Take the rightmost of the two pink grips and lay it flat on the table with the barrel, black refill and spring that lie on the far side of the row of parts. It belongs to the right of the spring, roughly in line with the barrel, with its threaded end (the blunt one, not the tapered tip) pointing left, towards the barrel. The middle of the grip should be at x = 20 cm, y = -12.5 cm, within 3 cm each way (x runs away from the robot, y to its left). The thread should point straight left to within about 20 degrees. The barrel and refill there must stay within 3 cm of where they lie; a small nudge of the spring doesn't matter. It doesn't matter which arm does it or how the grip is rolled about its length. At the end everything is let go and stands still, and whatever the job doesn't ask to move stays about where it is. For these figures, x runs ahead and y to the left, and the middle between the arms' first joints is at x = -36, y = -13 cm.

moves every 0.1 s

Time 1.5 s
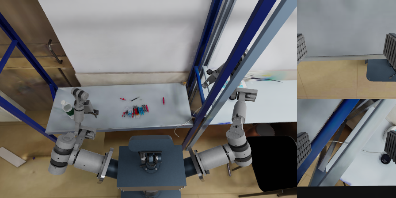C557 R593727428498594534575479562082e627713396 L391789396498600498600502501082e387767358

L509500503
L520499506501500498500
L537499511502500497500
L550499515503499496500
L561499518503500496500e529496508
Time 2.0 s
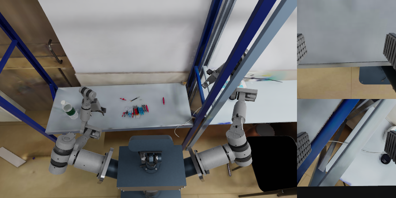C557 R593727428498594534575479562082e627713396 L407789401501600500600499503082e398766361

L566499520504500496500e528494508
L567499520504500496500
L568499520503500495500
L569500519503500495492
L568500519503500496492e521488509
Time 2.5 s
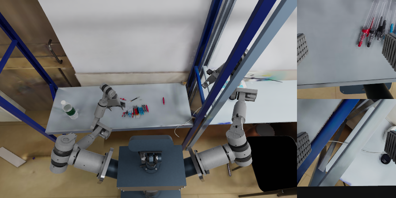C557 R593727428498594534575479562082e627713396 L443791413508599507600491504076e414763364

L568500519503500496480e516486512
L565500520503500496487
L566500519503500495478
L568500518503499496487
L568501518503499496481e520478513
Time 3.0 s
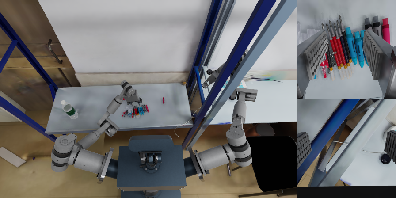C557 R593727428498594534575479562082e627713396 L478793425515598513599484505040e427754369

L568501518504500495492e517475515
L564503520504500497493
L566503519503500496500
L563504516503500496500
L557505516503499497500
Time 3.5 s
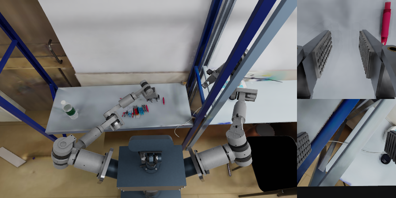C557 R593727428498594534575479562082e627713396 L512797437523596519597476504032e438739376

L546504513502499498500
L535503511502500499500
L524502508
L514502505502500499500
L508499502e503493501
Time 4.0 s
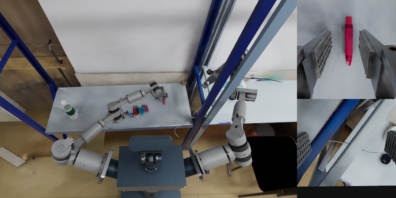C557 R593727428498594534575479562082e627713396 L526800442525594522596474504032e446725380

L504498498
L503497498
L504497497
L504498497
L504498497
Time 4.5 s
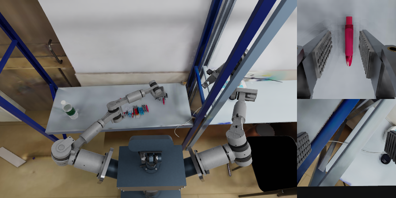C557 R593727428498594534575479562082e627713396 L526800442525594522596474504032e445724380

L503498498
L502499499
hold
hold
L502501499500500500493
L502503498500500500493
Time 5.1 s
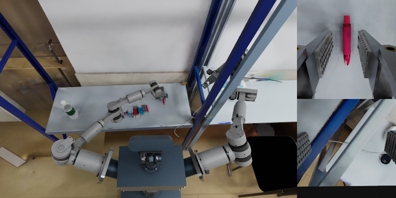C557 R593727428498594534575479562082e627713396 L526799442525594522596474504029e446724380

L503505498
L503507499
L502507500e505491500
L501506501e506489500
L500504503
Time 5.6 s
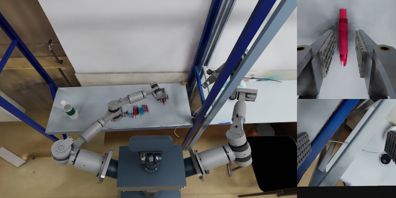C557 R593727428498594534575479562082e627713396 L528803441525594522596473504024e447722380

L500503502e506495498
hold
hold
hold
hold
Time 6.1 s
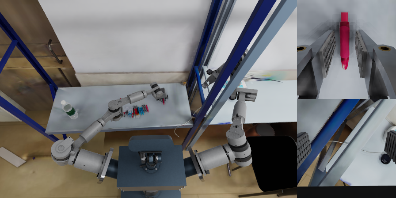C557 R593727428498594534575479562082e627713396 L528803442525594522596473504024e447721380

L500500500499500501489
L499501501499500501489
L500500501501500500488
hold
L499496499
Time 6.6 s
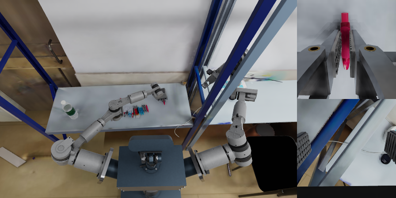C557 R593727428498594534575479562082e627713396 L528803441525594522596474504009e447720380

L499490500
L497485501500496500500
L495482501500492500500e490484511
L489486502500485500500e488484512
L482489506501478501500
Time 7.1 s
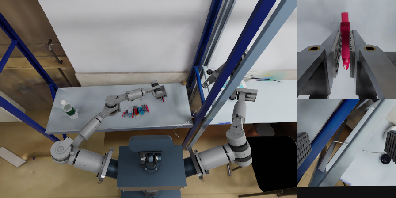C557 R593727428498594534575479562082e627713396 L525796442520594526594473523009e444715384

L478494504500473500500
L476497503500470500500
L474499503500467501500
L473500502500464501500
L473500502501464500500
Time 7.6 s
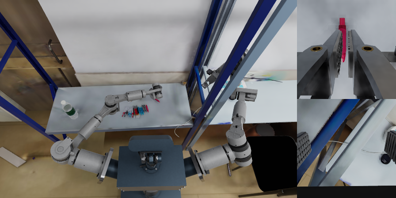C557 R593727428498594534575479562082e627713396 L511794443502594533565474571007e443714384

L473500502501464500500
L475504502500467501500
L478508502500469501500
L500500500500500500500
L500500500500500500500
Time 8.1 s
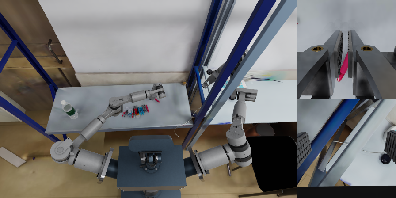C557 R593727428498594534575479562082e627713396 L500795444486594531525473593006e450714381

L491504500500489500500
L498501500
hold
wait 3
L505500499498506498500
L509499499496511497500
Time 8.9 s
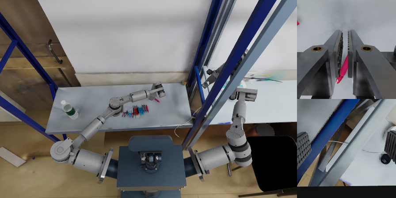C557 R593727428498594534575479562082e627713396 L501796444488595529526475593006e449714381

L515499499494521494517
L522500498492530491517e477496515
L517503498492525492521
L513505500494520494512
L509505499496514496507
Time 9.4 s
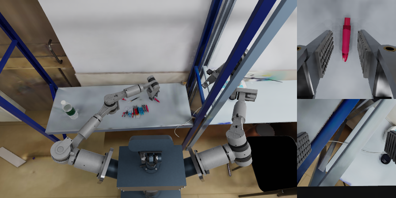C557 R593727428498594534575479562082e627713396 L510797444511598517562480576029e442713385

L505504499497508498500
L502503499499504499500
hold
hold
hold
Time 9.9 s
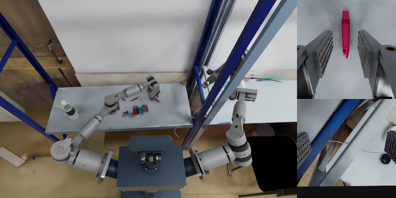C557 R593727428498594534575479562082e627713396 L511798443513598515566480573029e443714385

hold
hold
hold
L502502500500500500496
L502505500
L503508499
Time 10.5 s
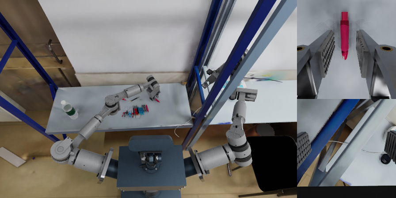C557 R593727428498594534575479562082e627713396 L512799443513598515565480573025e444715384

L503510500
L502509501
L502509500
L502507500
L501504500e506496497
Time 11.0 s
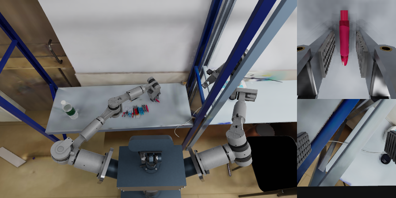C557 R593727428498594534575479562082e627713396 L513804443514598515565480573025e448716381

Le504495499
L498500502
hold
hold
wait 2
L500500500500500500488
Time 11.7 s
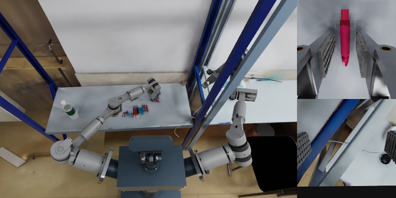C557 R593727428498594534575479562082e627713396 L513804443513598515565480573023e448716381

L500501500500500500488
L500501500500500500488
hold
L500495500e502494501
L500490500e500490503
